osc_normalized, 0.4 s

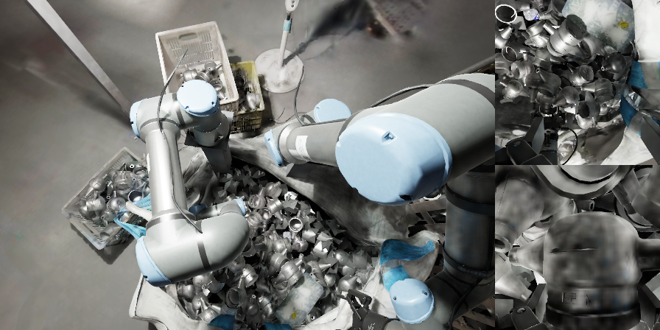R 399 -114 320, -10 12 -99, 98 -14 -12, 81. L 542 309 728, 1 -43 -90, 100 1 0, 88. Camera 368 6 1542, -28 -5 -96, -16 99 0

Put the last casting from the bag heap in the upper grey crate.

[-0.063, -0.064, 0.202, 0.000, 0.000, 0.000, 0.08, 0.000, 0.000, 0.000, 0.000, 0.000, 0.000, -1.00]
